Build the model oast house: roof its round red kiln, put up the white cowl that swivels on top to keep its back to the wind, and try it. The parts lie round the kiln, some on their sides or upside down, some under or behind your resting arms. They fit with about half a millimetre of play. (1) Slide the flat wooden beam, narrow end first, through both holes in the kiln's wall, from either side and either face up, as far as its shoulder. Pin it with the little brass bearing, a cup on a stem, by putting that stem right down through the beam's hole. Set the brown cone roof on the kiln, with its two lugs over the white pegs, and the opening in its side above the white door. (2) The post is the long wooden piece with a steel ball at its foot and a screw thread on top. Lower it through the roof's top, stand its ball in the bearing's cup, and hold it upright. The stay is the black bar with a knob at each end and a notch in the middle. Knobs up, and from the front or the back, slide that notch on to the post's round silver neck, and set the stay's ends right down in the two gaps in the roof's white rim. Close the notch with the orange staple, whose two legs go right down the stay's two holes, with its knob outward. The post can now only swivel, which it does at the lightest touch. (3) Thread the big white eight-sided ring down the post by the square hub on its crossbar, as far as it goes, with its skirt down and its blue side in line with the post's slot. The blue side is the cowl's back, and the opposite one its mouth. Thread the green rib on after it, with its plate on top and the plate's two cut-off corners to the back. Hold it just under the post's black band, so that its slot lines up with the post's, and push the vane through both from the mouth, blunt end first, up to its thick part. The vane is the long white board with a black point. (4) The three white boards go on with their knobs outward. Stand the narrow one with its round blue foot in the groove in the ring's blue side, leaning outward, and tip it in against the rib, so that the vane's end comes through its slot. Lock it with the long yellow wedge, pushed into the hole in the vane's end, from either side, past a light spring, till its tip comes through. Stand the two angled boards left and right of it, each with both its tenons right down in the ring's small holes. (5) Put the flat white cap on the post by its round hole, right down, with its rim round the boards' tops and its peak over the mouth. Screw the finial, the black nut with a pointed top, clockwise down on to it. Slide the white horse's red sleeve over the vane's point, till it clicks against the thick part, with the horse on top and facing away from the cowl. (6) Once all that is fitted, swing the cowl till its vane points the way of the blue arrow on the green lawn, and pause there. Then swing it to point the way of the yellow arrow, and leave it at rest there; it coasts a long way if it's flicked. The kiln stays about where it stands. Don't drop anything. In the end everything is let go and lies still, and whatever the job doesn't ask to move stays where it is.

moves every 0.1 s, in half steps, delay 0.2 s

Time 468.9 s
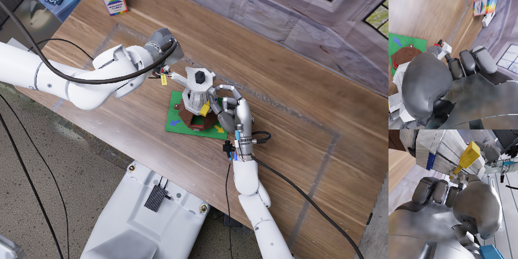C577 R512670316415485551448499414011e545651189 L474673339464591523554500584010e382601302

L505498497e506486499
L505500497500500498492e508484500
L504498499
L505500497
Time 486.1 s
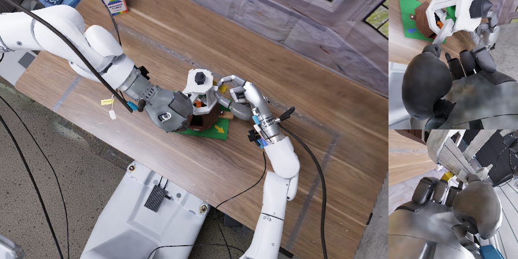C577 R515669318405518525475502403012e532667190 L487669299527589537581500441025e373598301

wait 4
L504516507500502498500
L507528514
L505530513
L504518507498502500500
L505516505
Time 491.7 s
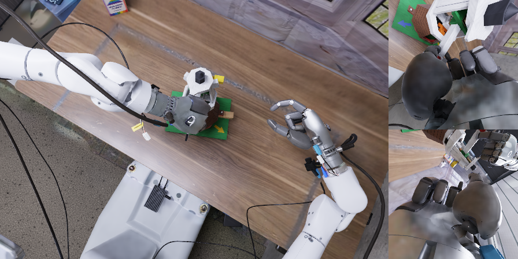C577 R551661297405517525475503403025e541657188 L498678301510589545598498482013e377607302

R498504500 L526502496500468500490
L526502496500468500490e543530502
L525502498500468502490e548530499
L527502498498468500490
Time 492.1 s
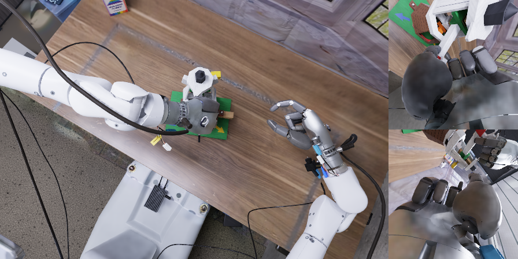C577 R551662297405518525475502403025e542657188 L504678301499589546600498506013e384611302

L527502500500468500490
L527504500500468500490
L526502502500468502490
L526502504500468502490
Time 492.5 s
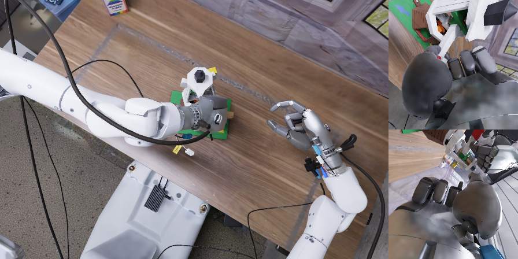C577 R551662297405518525475502403025e542657188 L509678301488589545596498529013e395615301

L525502506500468500490
Re507490496 L527504508500468500490
Re509490496 L524504510500468500490
R498506500 L524504510500468500490e567478477
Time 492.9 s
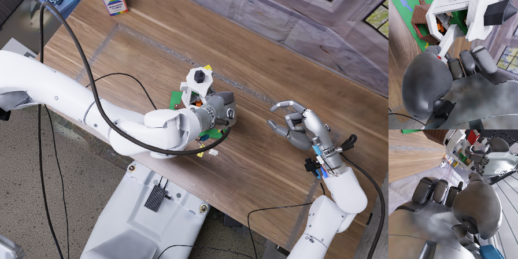C577 R551661297405517525475503403025e542656188 L513678303478589540586498551013e407616299

L515504506500482502490e544470486
R502496500 L510502509501484502490
L509500512502480500490
L508500508501486502490
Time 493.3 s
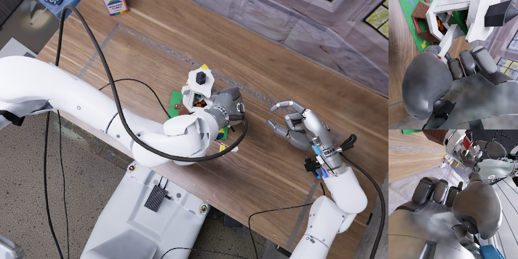C577 R551662297405519525475502403025e543655187 L517679305472589535576498565013e418613295

L508500508501486502490e533468483
L507500512500482500490e537462480
L504498511504490501490
L506498512503490503490
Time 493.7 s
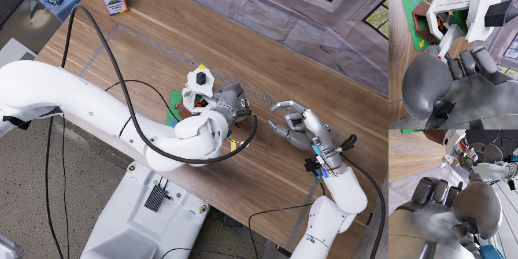C577 R551662297405518525475502403025e543655187 L519679306468589531568499574013e424611292

L507498512501484502490
L506498510500488500490e525476481
L501498504e512476491
Re507492497 L497498503
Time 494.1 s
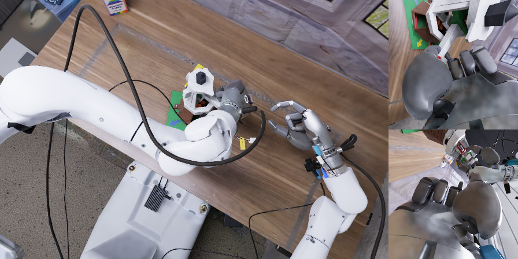C577 R551662297405518525475502403025e543655187 L520679308465589529561499579013e429608289

Re507492497 L500498502
R498506501
hold
hold
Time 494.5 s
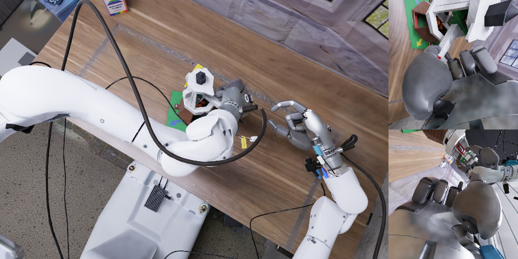C577 R551662297405519524475502403025e544654187 L520679308465589529561498579013e429606288

hold
hold
hold
hold
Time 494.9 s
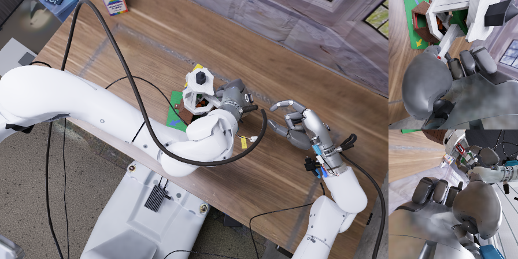C577 R551662297405518525475502403025e544654187 L520679308465589529561498579013e429606288

hold
hold
L500500500500500500514
L500500498
hold
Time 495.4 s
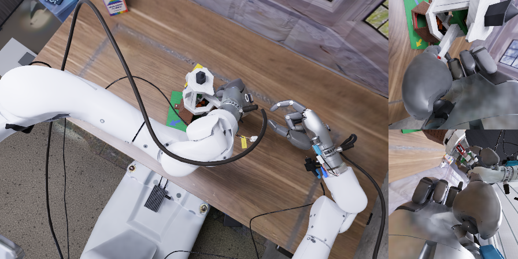C577 R551662297405518525475502403025e544654187 L520679308465589529561498579013e429605288

L500502498500500500494e505490495
L500502498500500500492e505490497
hold
hold
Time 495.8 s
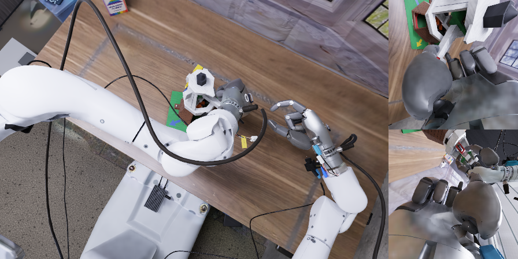C577 R551662297405518525475502403025e544654187 L520679308465589529561498579016e430605288

L499504496
L499504498
L500502498500500500517
L500500500500500500517
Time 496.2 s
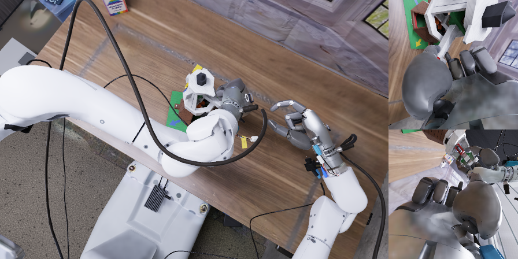C577 R551662297405518525475502403025e544654187 L520679308465589529561498579016e430604288

L500500500500500500507
hold
hold
hold
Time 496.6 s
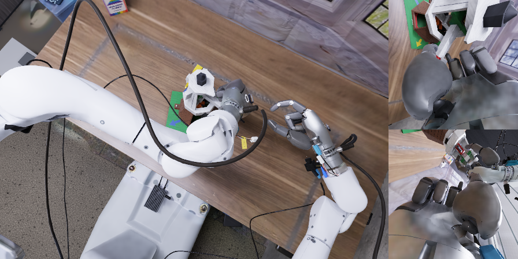C577 R551662297405518525475502403025e544654187 L520679308465589529561498579029e430603288

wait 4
L500480500
L500460500
L502438500
L504428501e497438493
L500418498e494424490
L499402498
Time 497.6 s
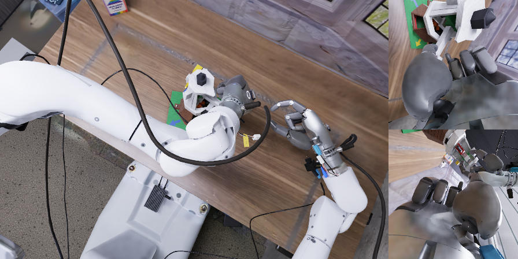C577 R551662297405518525475502403025e544654187 L519670307464589528561500579029e429597287

L480408473
L462418450
L452428433e475412482
L450430431e473406473
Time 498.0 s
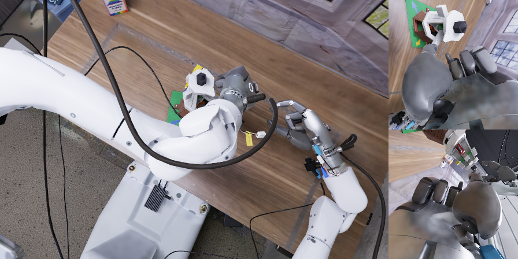C577 R551662297405518525475502403025e544654187 L515654303464589529561499579029e426583286

L473448465506502499500
L492476490
hold
hold
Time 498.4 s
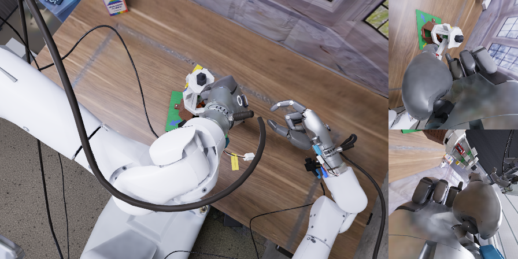C577 R551662297405518525475502403025e544654187 L509645295465589530561498579029e423572283

hold
hold
hold
hold
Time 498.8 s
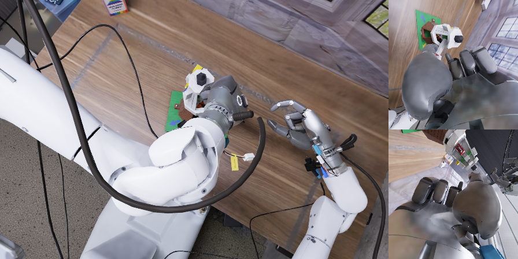C577 R551662297405518525475502403025e544654187 L509645294464589530561498579029e423572283

hold
hold
hold
hold
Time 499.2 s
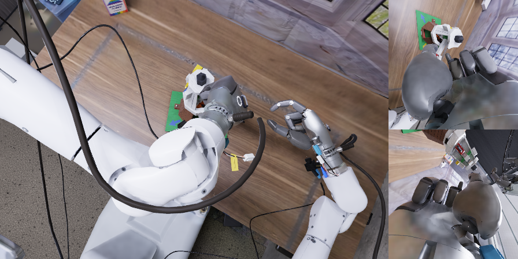C577 R551662297405518525475502403025e544654187 L509645294464589530561498579029e423572283

hold
hold
hold
hold
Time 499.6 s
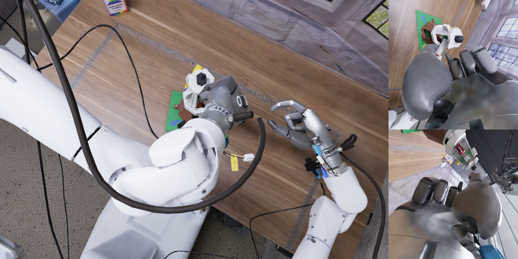C577 R551662297405518525475502403025e544654187 L509645294464589530561498579029e423572283

done
